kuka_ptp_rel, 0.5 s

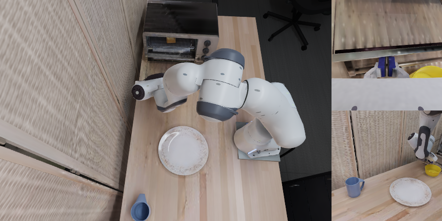R joints 11 42 -33 -118 -36 145 -25, 488 -290 45, -25 -61 -75, -97 14 20, 3. Camera 408 351 1084, 3 -42 -91, -100 -6 0

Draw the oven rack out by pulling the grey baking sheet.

PTP_REL {A1 -1.93, A2 0.82, A3 2.09, A4 0.76, A5 0.46, A6 0.26, A7 -0.33}
GRIP(3.5)
